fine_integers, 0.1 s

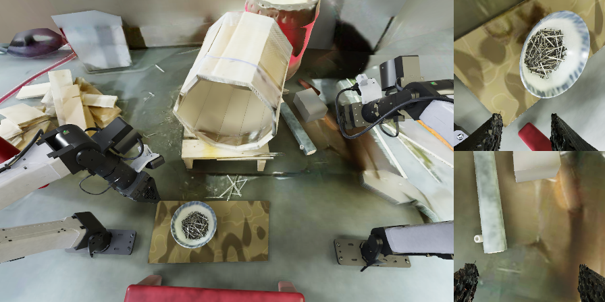R 354 -345 199, 47 11 -88, 21 -98 -1, 75. L 98 223 158, -20 -46 -87, -36 -79 50, 37. Camera -85 4 732, 51 4 -86, 4 -100 -2
35437,-34538,19859,-29686,-3178,-7649,7459,9842,22332,15796,25676,-5599,-1380,3705

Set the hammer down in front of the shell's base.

38777,-32280,17330,-29462,-3588,-8528,7007,9185,22045,16159,25350,-5602,-1627,3824
